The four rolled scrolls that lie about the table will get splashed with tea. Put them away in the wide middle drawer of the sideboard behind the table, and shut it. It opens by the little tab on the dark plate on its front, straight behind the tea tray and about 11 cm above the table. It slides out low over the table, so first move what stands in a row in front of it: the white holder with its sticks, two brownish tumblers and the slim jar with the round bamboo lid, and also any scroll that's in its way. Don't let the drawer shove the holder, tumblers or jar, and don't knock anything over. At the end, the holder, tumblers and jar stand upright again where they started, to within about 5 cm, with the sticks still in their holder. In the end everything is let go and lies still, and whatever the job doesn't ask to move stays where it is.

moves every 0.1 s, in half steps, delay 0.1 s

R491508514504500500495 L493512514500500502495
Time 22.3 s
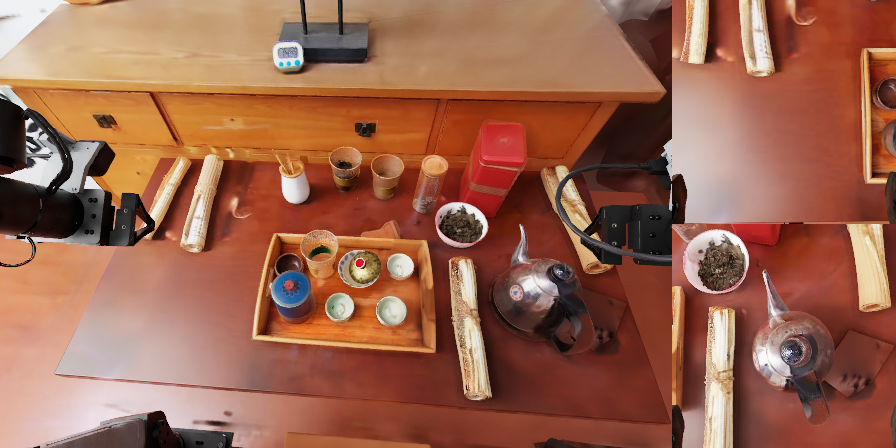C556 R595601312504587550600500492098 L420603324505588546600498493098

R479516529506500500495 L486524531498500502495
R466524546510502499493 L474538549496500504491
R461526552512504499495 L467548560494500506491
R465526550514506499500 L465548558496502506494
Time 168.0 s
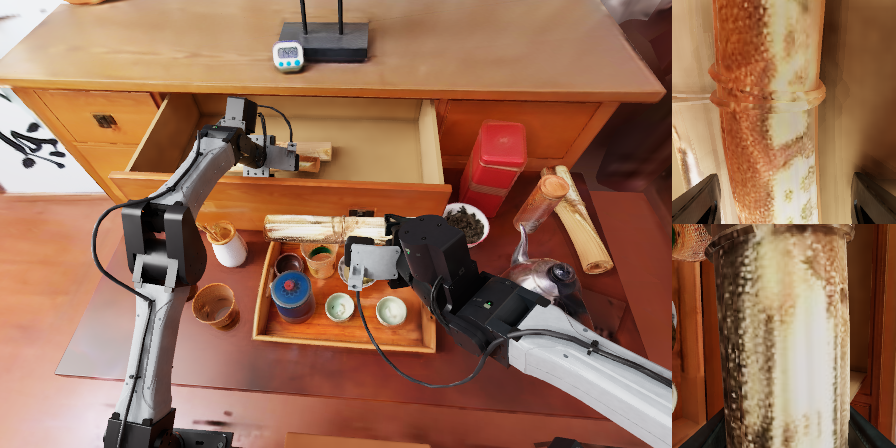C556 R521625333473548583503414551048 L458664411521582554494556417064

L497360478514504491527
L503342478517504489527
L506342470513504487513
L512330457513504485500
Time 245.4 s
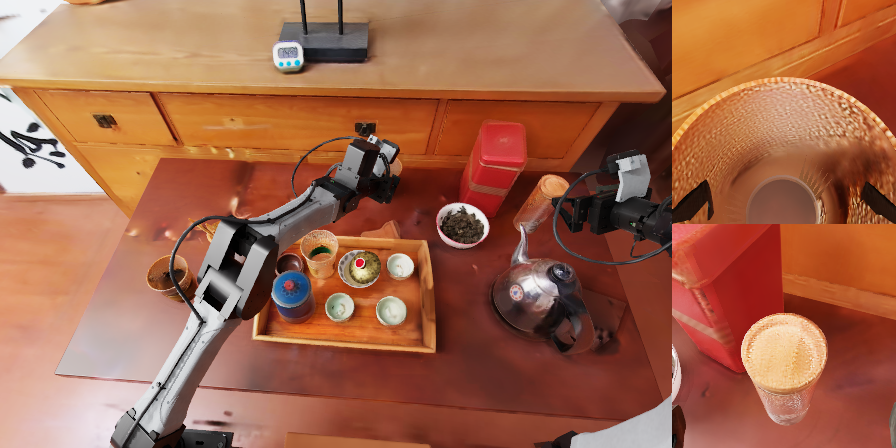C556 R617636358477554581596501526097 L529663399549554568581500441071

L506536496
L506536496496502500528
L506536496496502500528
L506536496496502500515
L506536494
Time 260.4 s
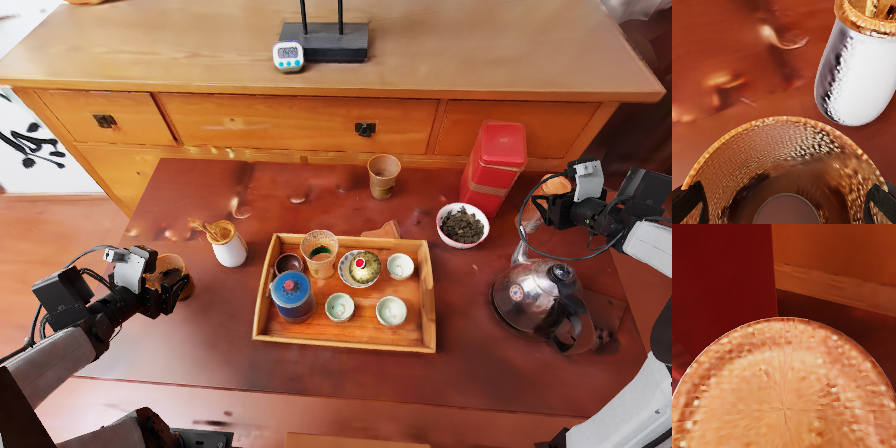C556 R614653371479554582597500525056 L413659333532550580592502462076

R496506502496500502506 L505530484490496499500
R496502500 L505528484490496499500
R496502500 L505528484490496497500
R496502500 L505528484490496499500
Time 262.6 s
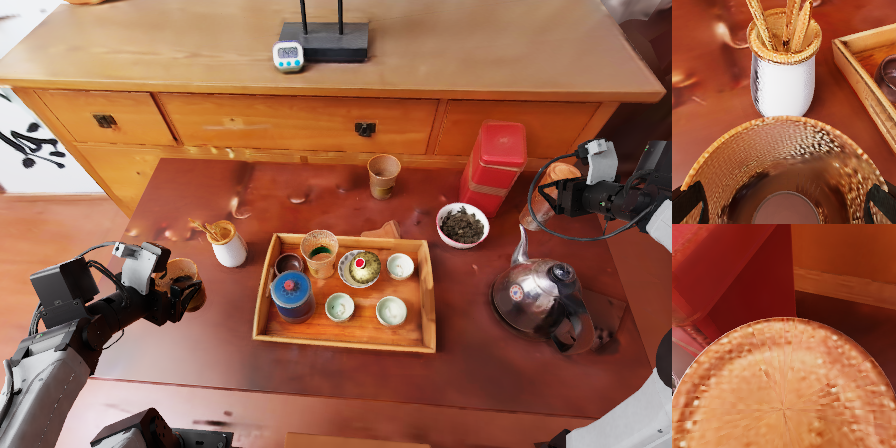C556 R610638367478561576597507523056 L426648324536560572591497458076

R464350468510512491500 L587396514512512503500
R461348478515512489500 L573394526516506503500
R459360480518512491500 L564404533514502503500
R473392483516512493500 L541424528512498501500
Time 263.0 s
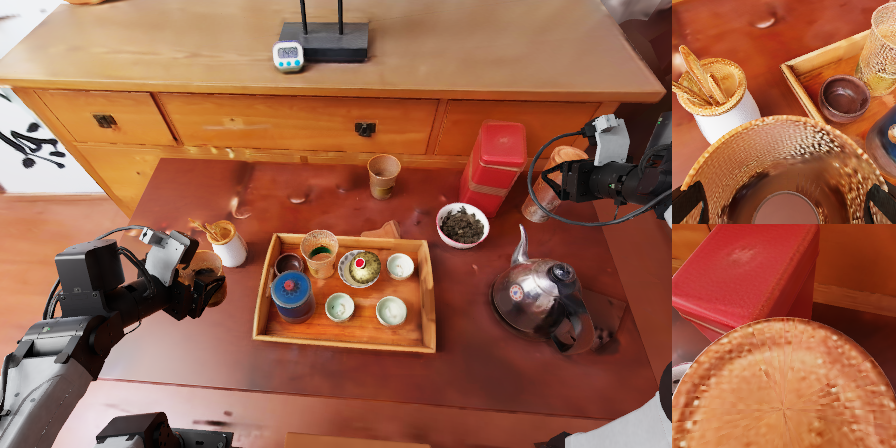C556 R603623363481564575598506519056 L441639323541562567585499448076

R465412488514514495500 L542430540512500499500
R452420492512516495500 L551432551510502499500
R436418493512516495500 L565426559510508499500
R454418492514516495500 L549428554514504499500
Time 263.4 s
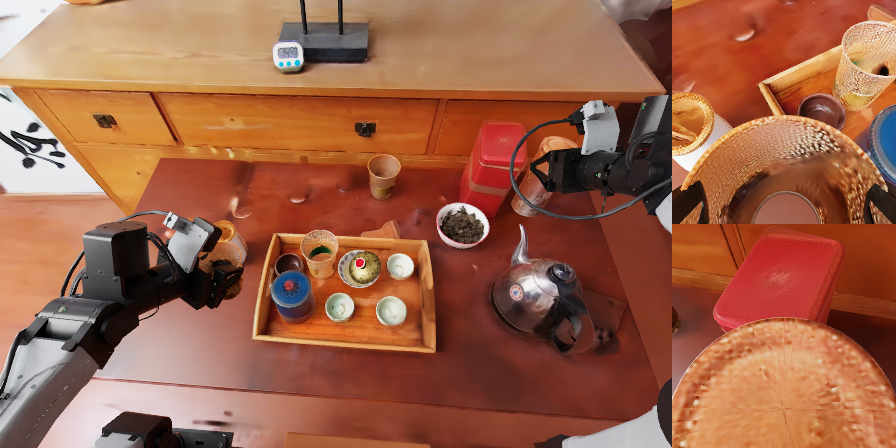C556 R593618362484565574599506516056 L451635327543564563583500444076

R460424498516518497500 L545430562516504497500
R454436504516520497500 L550434572516506497500
R444446509516522499500 L560434583516510495500
R456446508518518499500 L548438568516508495500
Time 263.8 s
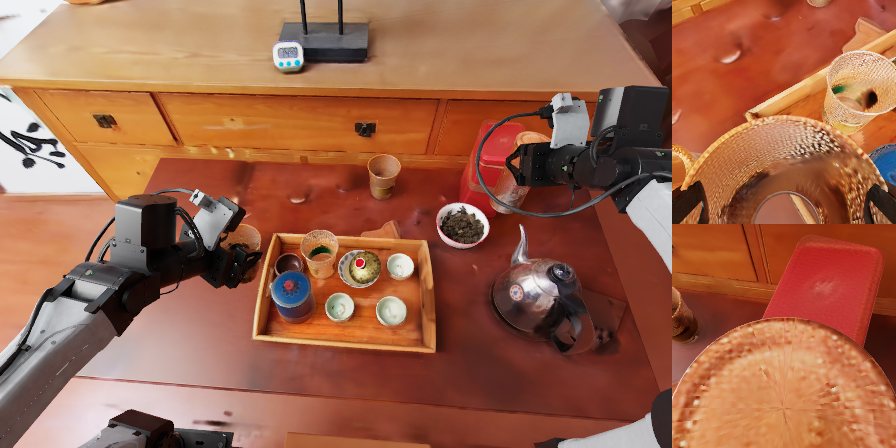C556 R582615363488566574599505511056 L459633334545565561580501440076

R465456514518520499500 L546442570516508495500
R465468522516520499500 L548444578516510495500
R457482530514522499500 L557446591516512493500
R467490526510518501500 L546448574516510493500
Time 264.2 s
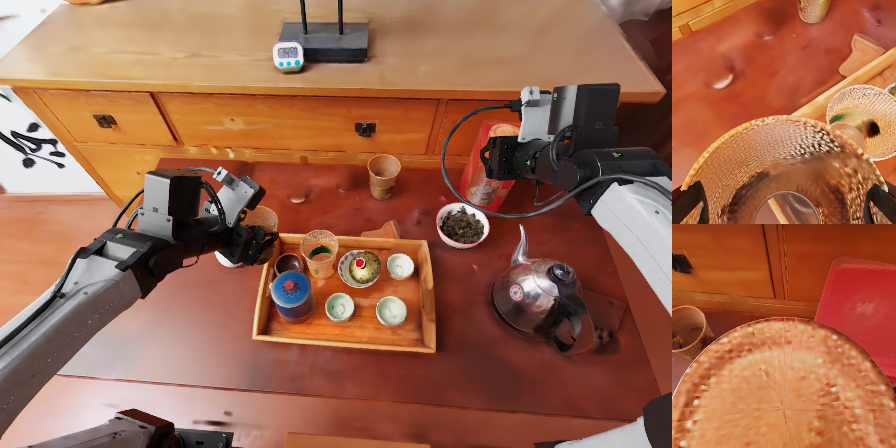C556 R572613366491563577600505507056 L465632342547566559578501437076

R474502535510518499500 L548452572518514493500
R476498543514520499500 L552452577518516491500
R471502552514522499500 L561456591518520491500
R476494539512516499500 L550458572516518491500
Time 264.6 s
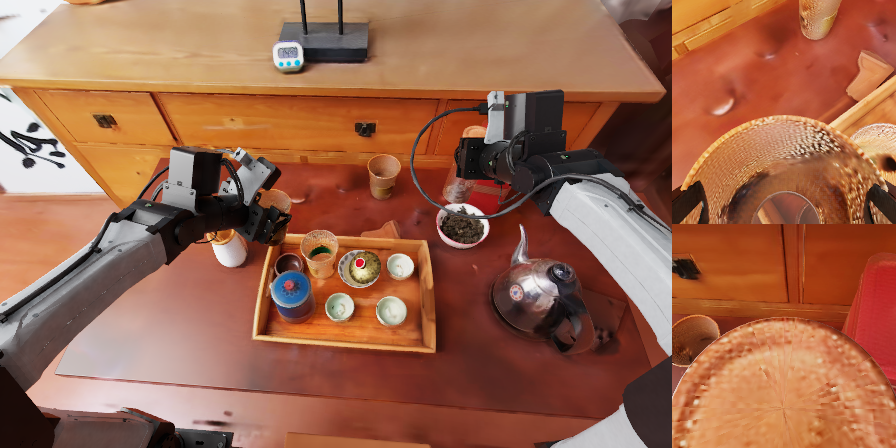C556 R562619371495562578600506502056 L471633354549566557576500435076

R482496545514516499500 L552460569518518491500
R487494555518518499500 L554460575518518491500
R485500565518520499500 L561462589517520489500
R488500547514516497500 L550464570516518491500
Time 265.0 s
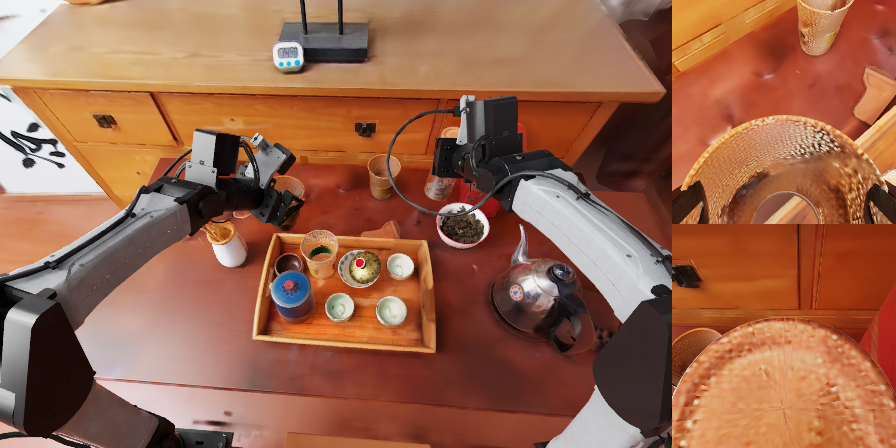C556 R555625379498561580600506497056 L476635364552566554572500431076

R496506542514516497500 L552468567517518489500
R504506546516518495500 L556468573517518489500
R507514552516518495500 L562474585517520489500
R508508538512516495500 L551474565515518489500
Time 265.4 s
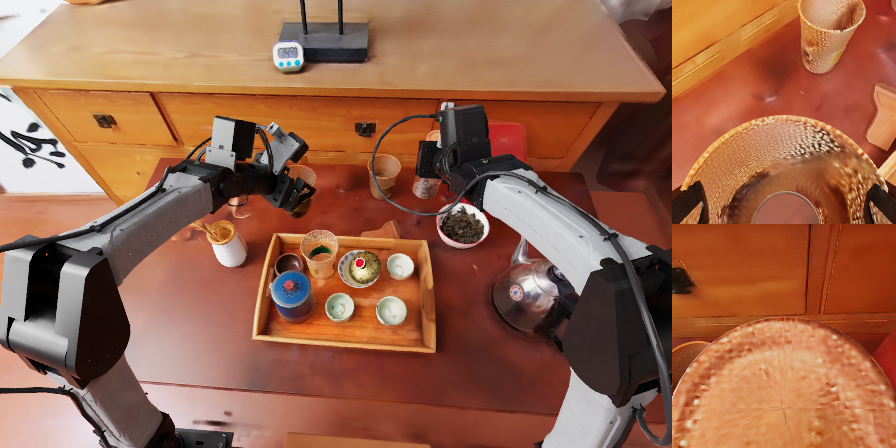C556 R551633385503559581600505493056 L482638375556565552569499427076

R517514521512514493500 L551480561515518489500
R523512513514514493500 L556478567515518489500
R528526505512514491500 L564482577517518487500
R528542493501514490500 L553480557515516489500
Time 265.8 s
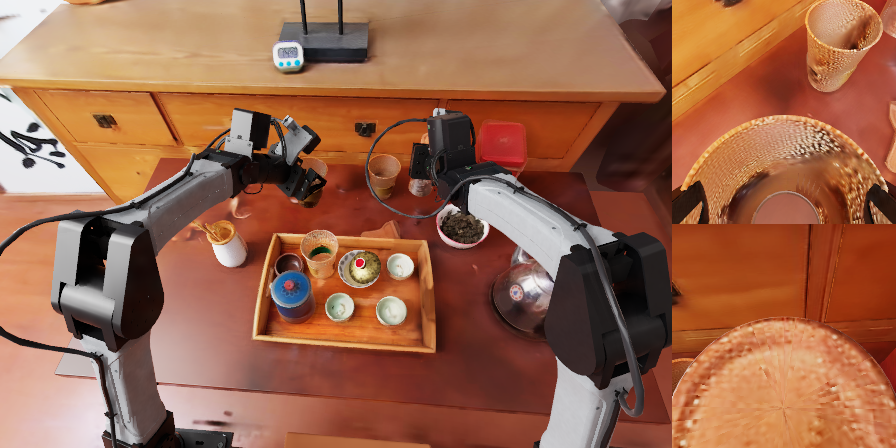C556 R551638389507555583599505489056 L487643385559563550565498424076

R526548491498512492500 L553488553513516489500
R524542491502510492500 L557486563515518487500
R524538493504508494500 L564490573515518487500
R522528491502508494500 L551488549513516489500
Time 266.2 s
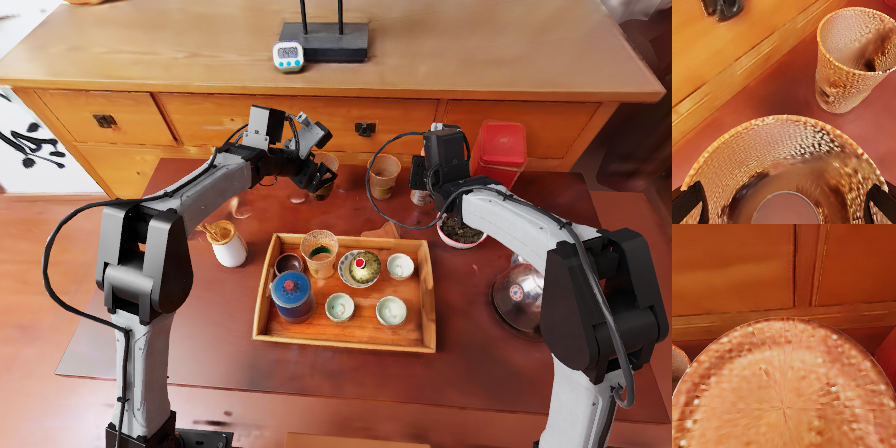C556 R553646389511556582599502486056 L494648394563562548562498422076

R522530491502506494500 L548496544511516489500
R522530495504506494500 L552498547513516487500
R520524495504506494500 L546486546515514487500
R520526493500506494500 L542500534513514489500
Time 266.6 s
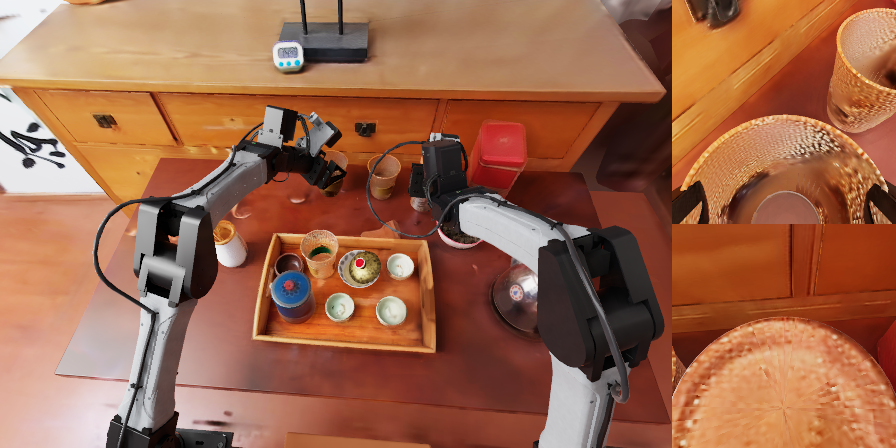C556 R553651388511556582599502485056 L499655401565561545559496419076

R520520495502506494500 L537500528513514489500
R520518495502506494500 L535490526513512489500
R520518493500506494500 L529500521512510491500
R520516493500506494500 L527508515510510493500
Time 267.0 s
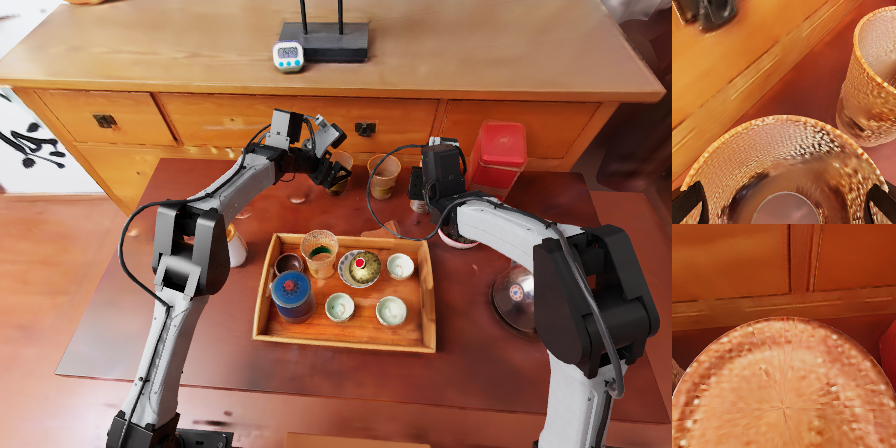C556 R553653388512555583599502485056 L502659404568558545557497418076

R520516493500506494500 L523516511508510494500
R520516491498506494500 L520522509506508496500
R518516491498504494500 L518528505506508496500
R518516491498504494500 L516534503504506498500
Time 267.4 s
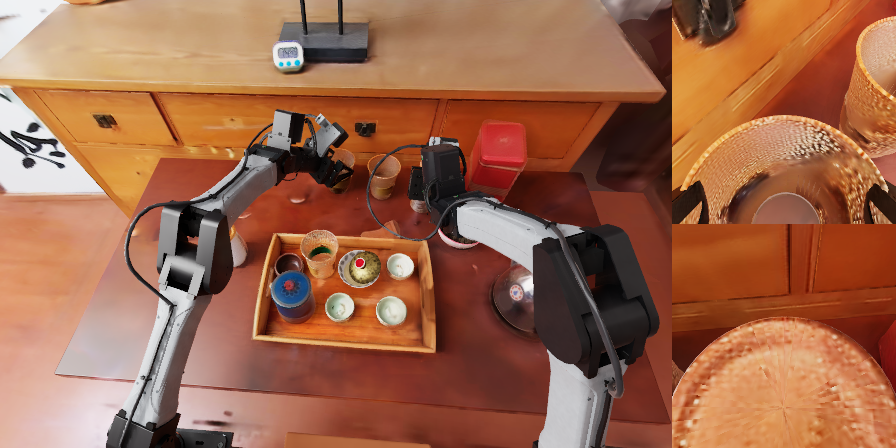C556 R553653388512555583599502485056 L503659406569556545556498417076

R518516491498506494500 L514534501502506498500
R518516491498506494500 L512534497498506500500
R518516491498504494500 L510534497498506500500
R518516491498504494500 L510534497
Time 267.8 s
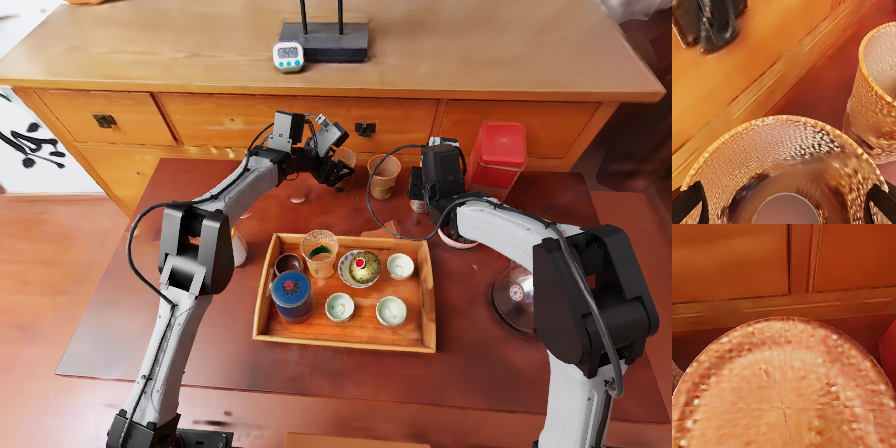C556 R553653388512554583599502485056 L504659407570554546556499417076

R518516491498504494500 L510534497
R518516491498504494540 L510534497498506500522
R518516491498504494540 L510534497498506500522
R516512493498504494521 L510530497498506500513
R512506497 L510522497
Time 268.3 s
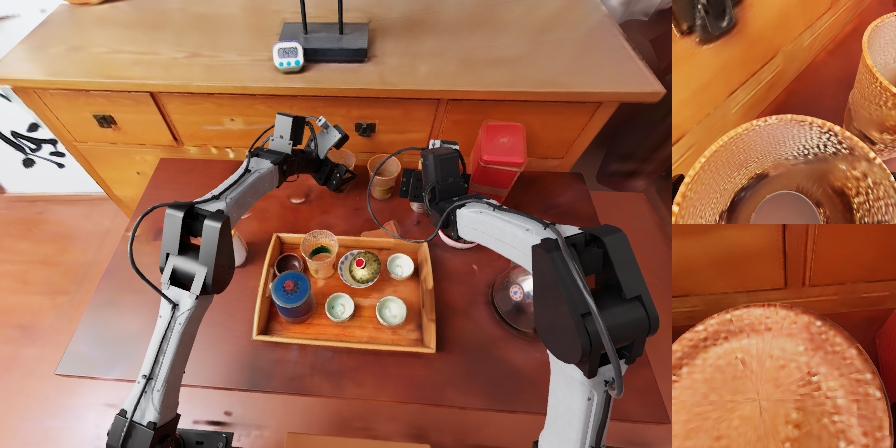C556 R554654387513555582599501484096 L504661406570555546556498417097

R508500500 L510514499502506498500
R506500500 L512512499502506498500
R504502500 L512514499502506498500
R498502498 L512514499502506498500
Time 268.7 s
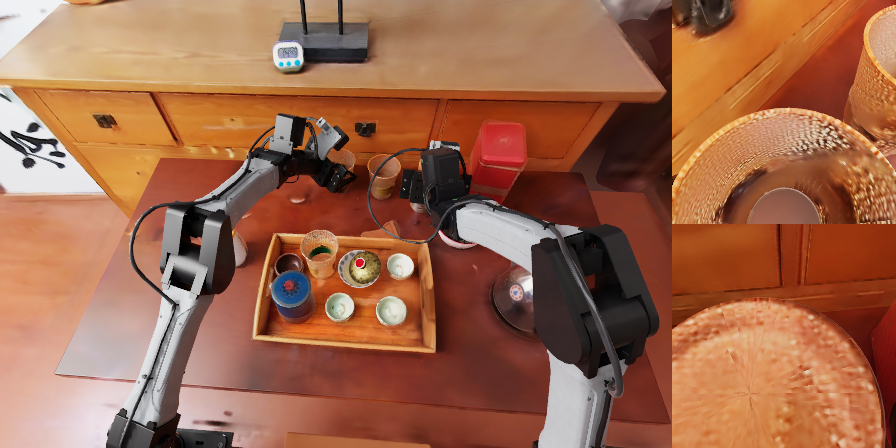C556 R555655387514555582599500483097 L504661406570556545556498417097

R494502496 L512514499502506498500
R494502496 L510514499502506498500
R494502496 L510514499502506498500
R494502496 L510512499
R498502498 L510508499
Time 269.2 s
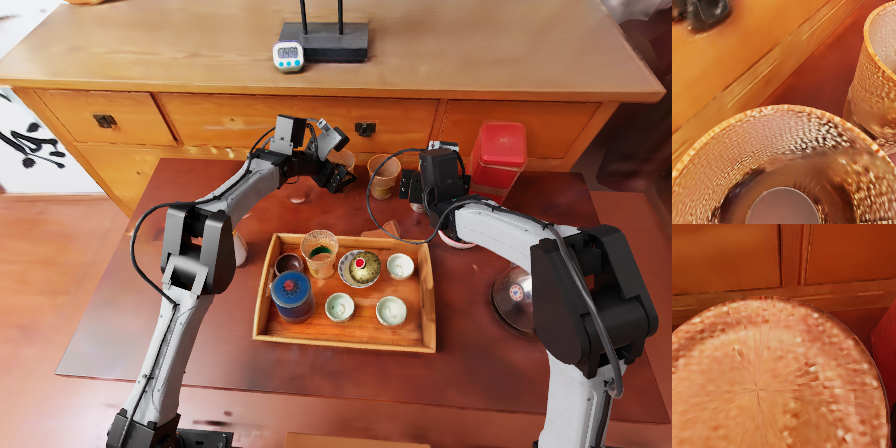C556 R554655387515555582598500483097 L504662406570556545555497417097

L510506501
L508506500
L506502502
L504498502
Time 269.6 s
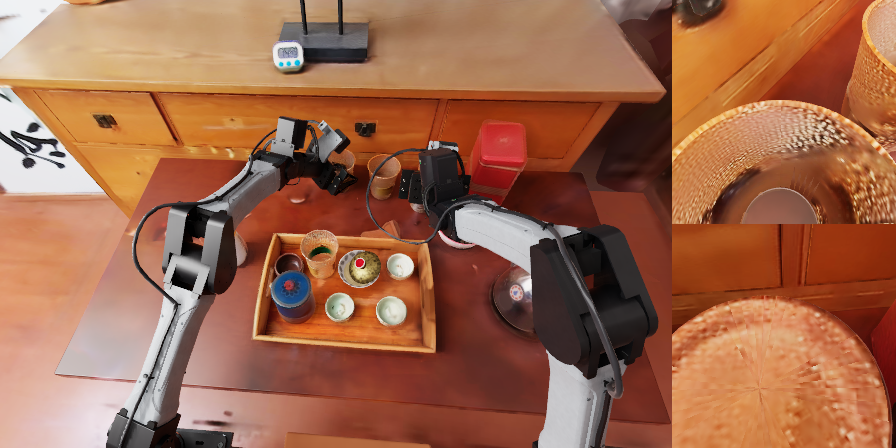C556 R554655387515555582598500482097 L504664406570556544554497416097

L504496502
L504498502
L504496504
L504498502
L504498504
L504498502
L504498502
L504498502
L504498502
L504498502
L504498502
L504498502
L504498502
L504498504
L504498502
L504498504
L502496504
L504496504
L502496504
L504494504
R491486484 L486480499
R482472471 L470466494
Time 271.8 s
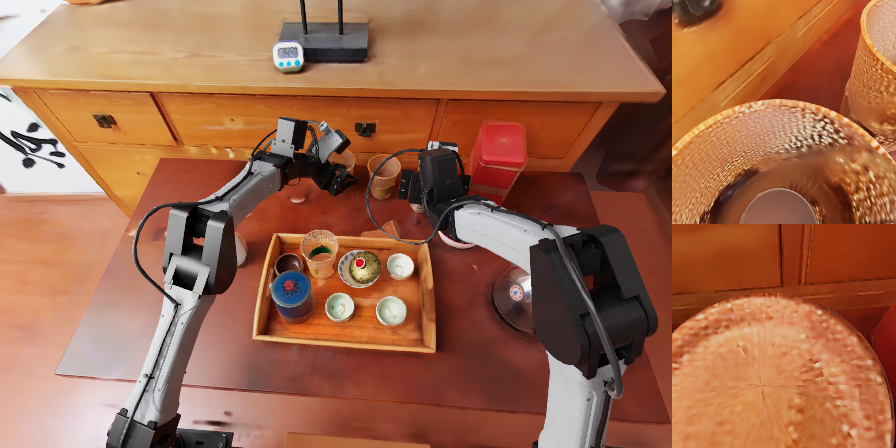C556 R554655387515555582598499482097 L505664406571555544554497416097

R473436443 L439436477
R468386428510502505500 L414392466506500498500
R480372453518504509500 L425368488514498495500
R493360450521506511500 L425346478520496495500
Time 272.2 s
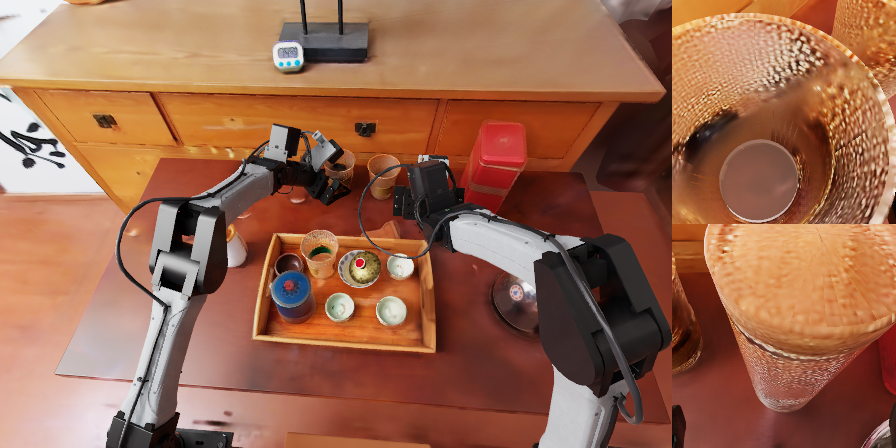C556 R549654376515560578599494486097 L498665400570559539553493415097

R508378427512506507500 L425362448514496495500
R522394417508506508500 L430390429510494497500
R522394425514502509500 L433398437512492497500
R529406432512502509500 L437408441512490497500
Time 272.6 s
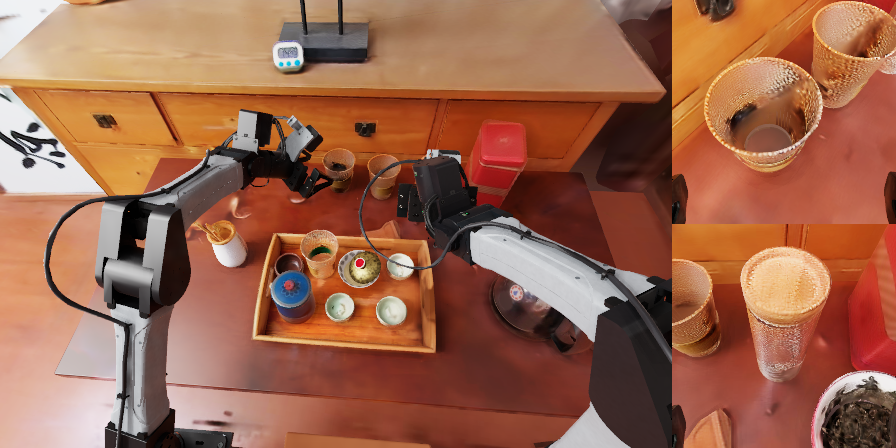C556 R550640365515559579599495485097 L489649392570557543555496416097

R523432449508502508500 L450430459510492497500
R526440451508502508500 L448436459510490497500
R531442442508500508500 L440438453508486500500
R538438430506500508500 L431434443508484500500
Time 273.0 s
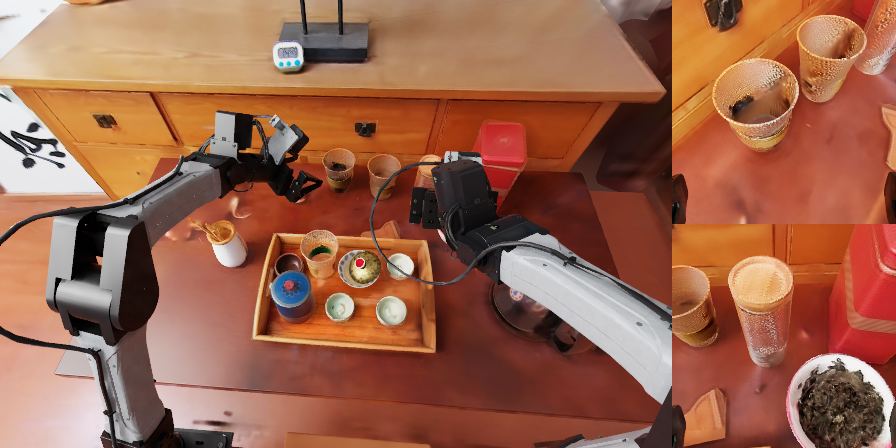C556 R553633355515558580599495485097 L483641383569555546557498418097

R527438449508498508500 L442432461510484497500
R529440450508498508500 L436434463512482497500
R539450444506496508500 L428446458510478497500
R549450433504496506500 L417452450508474500500
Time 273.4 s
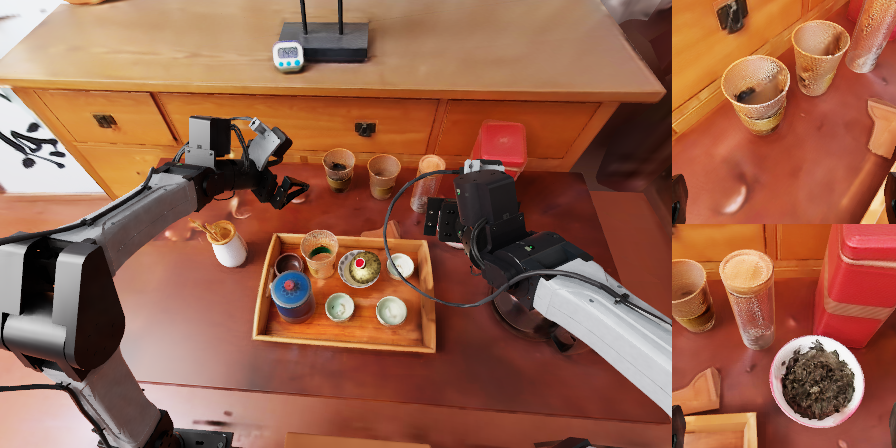C556 R557628345513559580599496486097 L476634375568553551560500420097

R537448450506496508500 L432452465510478499500
R533450450506496506500 L430452466510476497500
R537458444504494506500 L422460462510474495500
R545458434504494506500 L411464452510472495500
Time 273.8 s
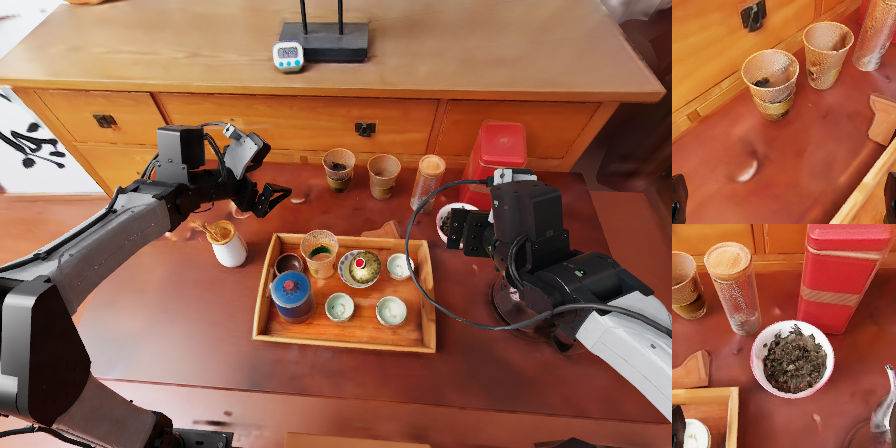C556 R564623336512560579599497488097 L467629368564550559566503425097

R533456450508496506500 L426462466510476495500
R529458450506494506500 L428468464510476495500
R531466444502494504500 L424476458510474493500
R539460436504494504500 L413480448512470491500
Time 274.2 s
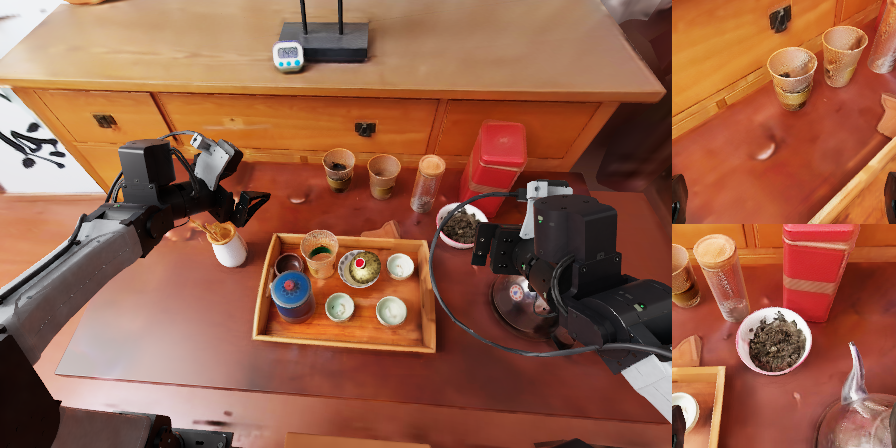C556 R569619328510560580599498489097 L459625363559546566572505431097

R528460453508494506500 L430478462510474493500
R520466465508494506500 L434488457509474490500
R514478469504494504500 L429500452511472487500
R514478469502494504500 L421510442511470485500
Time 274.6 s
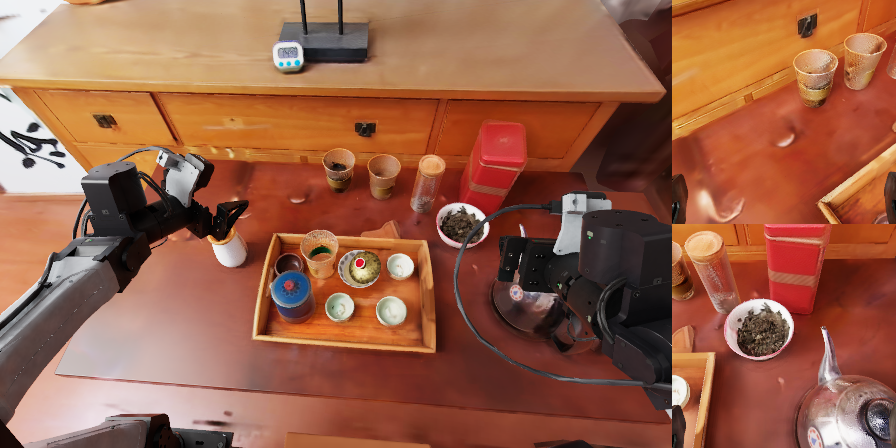C556 R575615319510560580599498489097 L449623356553539575579507440097

R511476475506494504500 L442502455509476488500
R505476486508496504500 L458510458507480486500
R500478492508496504500 L466518460507482484500
R500482494506498504500 L466526460505482484500
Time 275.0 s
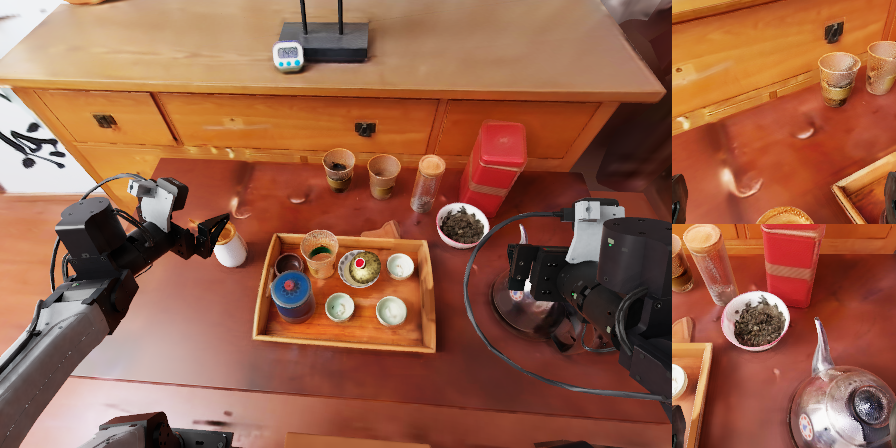C556 R577614316508561579600498491097 L440624349545531584586507450097

R502482496506498504500 L472522465505484484500
R502482496506498504500 L474516469503486486500
R502482496506500504500 L479510477501490488500
R502482496506500504500 L481506481503490490500
